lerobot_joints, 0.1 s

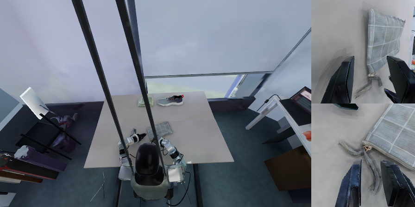R joints -34 -21 24 -25 12 75 29, 286 -8 36, 39 58 -71, 82 -57 -2, 24. L joints -31 16 24 10 -99 76 45, 331 89 36, 54 -63 -56, 17 -57 81, 39. Camera -129 -52 1052, 63 4 -77, 4 -100 -2
{"right_j1.pos": -33.9, "right_j2.pos": -21.0, "right_j3.pos": 23.9, "right_j4.pos": -24.7, "right_j5.pos": 12.4, "right_j6.pos": 74.9, "right_j7.pos": 29.0, "right_grip.pos": 27, "left_j1.pos": -31.3, "left_j2.pos": 15.9, "left_j3.pos": 23.7, "left_j4.pos": 9.8, "left_j5.pos": -99.2, "left_j6.pos": 76.5, "left_j7.pos": 44.6, "left_grip.pos": 45}

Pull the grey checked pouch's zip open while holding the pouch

{"right_j1.pos": -35.3, "right_j2.pos": -18.7, "right_j3.pos": 25.8, "right_j4.pos": -23.8, "right_j5.pos": 11.6, "right_j6.pos": 76.3, "right_j7.pos": 27.3, "right_grip.pos": 26, "left_j1.pos": -33.5, "left_j2.pos": 14.5, "left_j3.pos": 23.3, "left_j4.pos": 12.5, "left_j5.pos": -100.8, "left_j6.pos": 75.2, "left_j7.pos": 45.6, "left_grip.pos": 44}
